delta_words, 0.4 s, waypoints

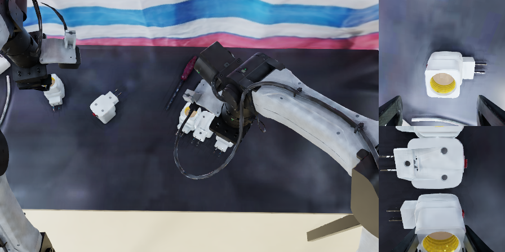R 71 777 295, -6 100 6, 51 -2 86, 37. L -337 767 423, -1 100 8, 20 8 -98, 66. Camera 855, -2 93 36, 100 2 0

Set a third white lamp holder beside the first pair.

R left 7 down 27 away 4 tipnear 3 tipright 2 close 37 L left 1 down 33 tipnear 4 tipright 1 open 1
